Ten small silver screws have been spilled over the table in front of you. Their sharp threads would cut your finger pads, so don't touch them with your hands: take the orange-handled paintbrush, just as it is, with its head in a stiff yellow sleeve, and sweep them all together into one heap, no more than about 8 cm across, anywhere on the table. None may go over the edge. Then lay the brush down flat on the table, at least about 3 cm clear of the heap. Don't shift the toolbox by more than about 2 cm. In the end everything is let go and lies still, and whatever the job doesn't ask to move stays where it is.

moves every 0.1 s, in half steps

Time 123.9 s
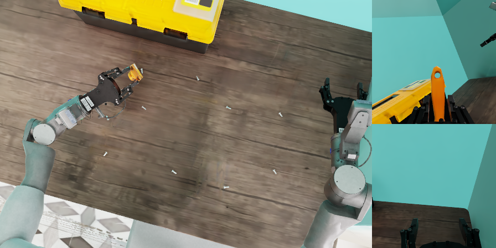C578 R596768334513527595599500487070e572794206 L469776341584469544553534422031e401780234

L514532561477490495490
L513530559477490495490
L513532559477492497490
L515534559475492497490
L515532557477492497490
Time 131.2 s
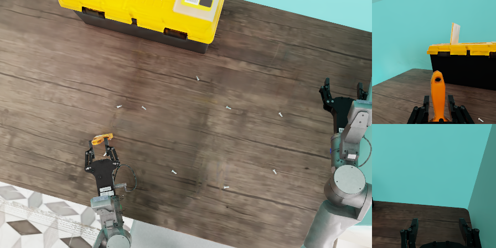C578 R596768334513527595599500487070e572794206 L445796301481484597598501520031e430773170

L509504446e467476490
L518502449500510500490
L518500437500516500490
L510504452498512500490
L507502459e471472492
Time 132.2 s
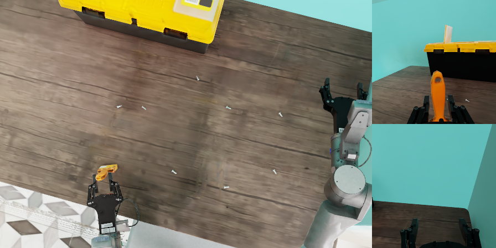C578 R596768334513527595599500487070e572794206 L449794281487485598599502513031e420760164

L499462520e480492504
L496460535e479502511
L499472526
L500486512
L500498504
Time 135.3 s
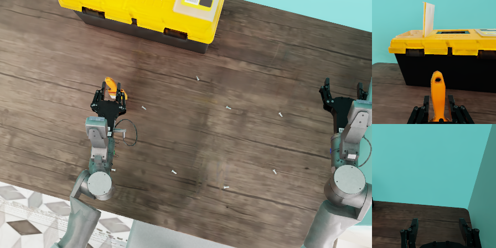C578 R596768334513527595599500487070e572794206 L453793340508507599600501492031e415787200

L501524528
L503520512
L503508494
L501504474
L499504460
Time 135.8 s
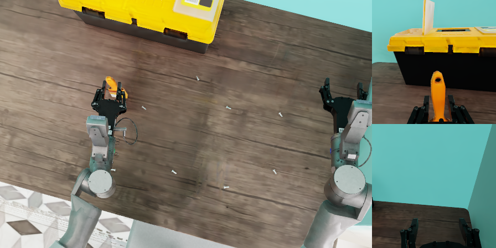C578 R596768334513527595599500487070e572794206 L453795340508507599600501492031e415787200

L497506442500502500490
L495506430
L493506424e491458429
L490506423498502500490e493454428
L493506440
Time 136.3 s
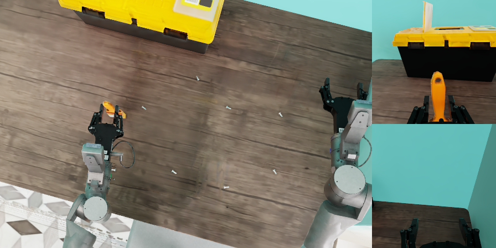C578 R596768334513527595599500487070e572794206 L452795325510506599599501490031e413779187

L493506440
L493506430
L493506440
L495506440
L493504430
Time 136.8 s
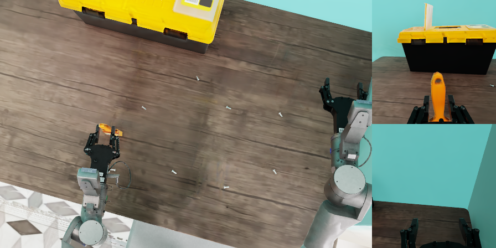C578 R596768334513527595599500487070e572794206 L450795311510506599599501490031e411768176

L497506440
L497508440
L493504430
L495506444e511452462
L496506450496498500490e516458468
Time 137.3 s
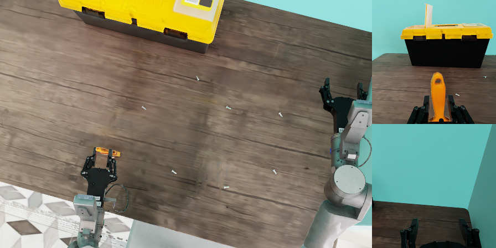C578 R596768334513527595599500487070e572794206 L449795296510506599599501490031e410756166

L494502448
L496504464
L499504474
L499502472500498498490
L499488478
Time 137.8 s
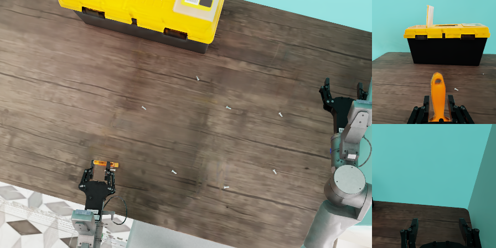C578 R596768334513527595599500487070e572794206 L448795288509506599600501491031e412748162

L501474490502498500490
L501462506510500499490
L500462516514500498490
L501478512510500499490
L503490506
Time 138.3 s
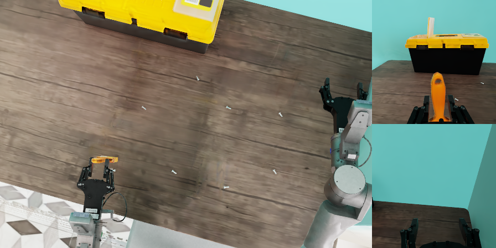C578 R596768334513527595599500487070e572794206 L448788289509499600600501491031e412748162

hold
hold
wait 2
L521500520500506500490
L543500541500512500490
L555494552500516500490
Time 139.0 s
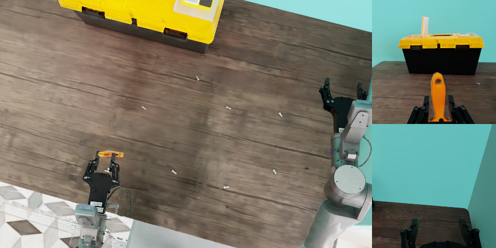C578 R596768334513527595599500487070e572794206 L453789294514500599599501486031e411753165

L536494534500510500490
L534490534500510500490
L546496545498514500490
L553490556498518500490
L539490541498514500490
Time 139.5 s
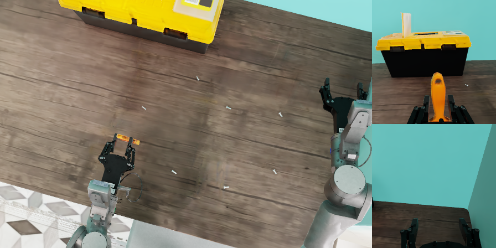C578 R596768334513527595599500487070e572794206 L463789304524504597597501476031e410763172

L537488542496512500490
L542494549492514503490e503548542
L549488556492516503490
L545486557492516503490
L549486556496520502490
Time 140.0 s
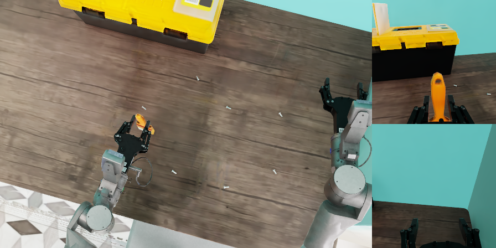C578 R596768334513527595599500487070e572794206 L475790316538513592592500462031e410776185

L551488556500522502490
L549496556500522502490
L535496540500516502490
L539498537500518500490
L552504544500524500490
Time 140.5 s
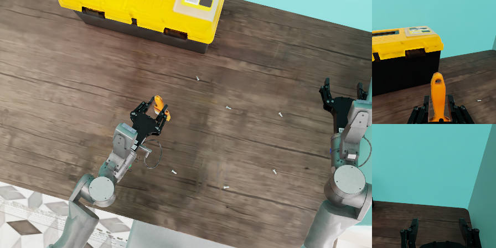C578 R596768334513527595599500487070e572794206 L487790328554514583584500446031e409784202

L551502550502524502490
L551500550502526500490
L553502550500530500490
L542502545500524502490
L542500547502524502490
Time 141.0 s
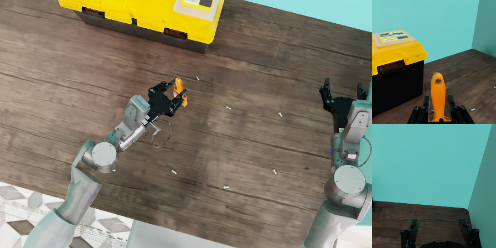C578 R596768334513527595599500487070e572794206 L500791339572515568569500427031e410788223

L550502548502530500490
L537500542502522500490
L538500544500524500490
L550504544500532500490
L533500542502522500490e531494569
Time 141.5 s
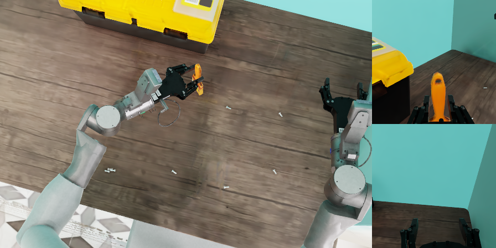C578 R596768334513527595599500487070e572794206 L511792347586514549550500413031e414787242

L533502542500522500490
L548508544500530500490
L531502540502520500490
L522508528500506500490
L520522518
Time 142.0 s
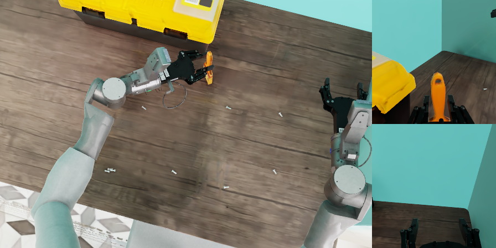C578 R596768334513527595599500487070e572794206 L518794356593514535535501406031e423784257

L511518507
L496508499
L477508491
L462508487
L445508481
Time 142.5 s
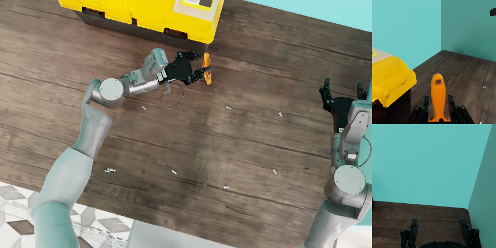C578 R596768334513527595599500487070e572794206 L515795356593513534534500406031e421783256

L436508476500502502490
L430508474
L426506475498498500490
L445506481
L445506479500492502490
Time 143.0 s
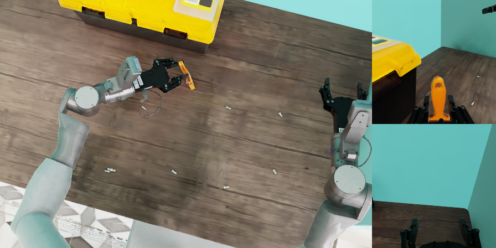C578 R596768334513527595599500487070e572794206 L500795350593514535535500406031e411782248

L436506474500488502490
L447504476500490500490e474502451
L448504474500486500490e475502443
L440504469498480500490
L450504472498486500490
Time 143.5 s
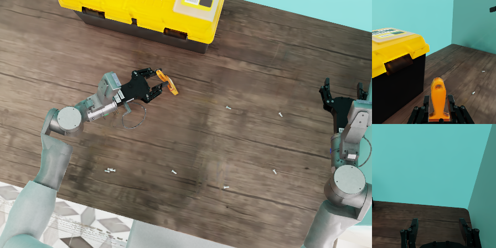C578 R596768334513527595599500487070e572794206 L487795345587514547547500412031e403782234

L452504470500480500490
L441504465500470500490
L458504467498480500490
L464504466498478500490
L455502463498468500490
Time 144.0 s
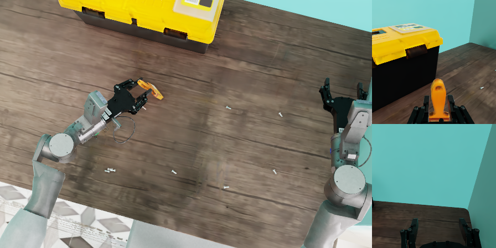C578 R596768334513527595599500487070e572794206 L476795340577514563563501423031e400781219

L456502451498466500490
L460502451500466500490
L461502446500464500490e537494395
L460502440498464498490e545488392
L462502434498466496490
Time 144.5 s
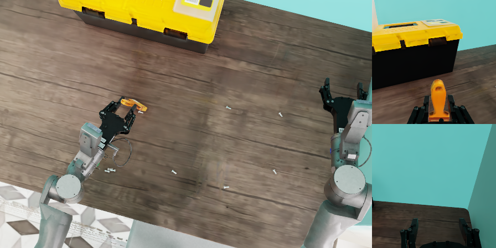C578 R596768334513527595599500487070e572794206 L464796327550514586586501450031e407778192

L463502430500470498490
L477502448498480500490
L483504446498486498490
L478500436500486498490
L481506446498488498490
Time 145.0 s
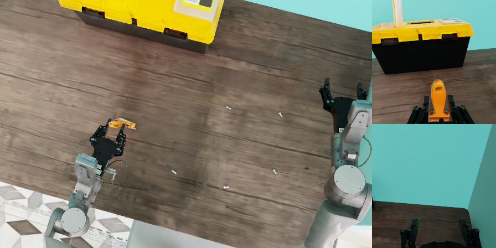C578 R596768334513527595599500487070e572794206 L457796313534513593594501465031e413768174

L483504446496492500490
L480500436498494500490
L483502448
L481504446
L478500436
